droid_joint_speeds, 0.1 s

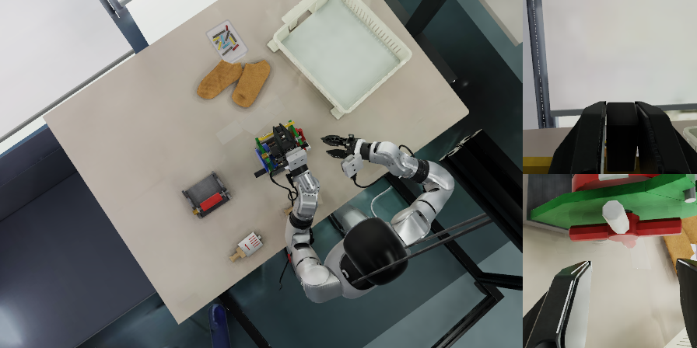R joints -17 -62 3 -37 -1 19 46, 298 -107 140, 63 60 -49, 64 -5 77, 39. L joints -52 -3 -19 -19 -10 46 34, 399 5 265, 97 -10 21, -10 -100 -1, 14. Camera 188 191 1474, 11 -7 -99, -55 -84 0

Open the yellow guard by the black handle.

[0.00, 0.00, 0.00, 0.00, 0.00, 0.00, 0.00, 0.54, -0.32, 0.02, 0.18, 0.86, -0.01, -0.54, -0.19, 0.89]
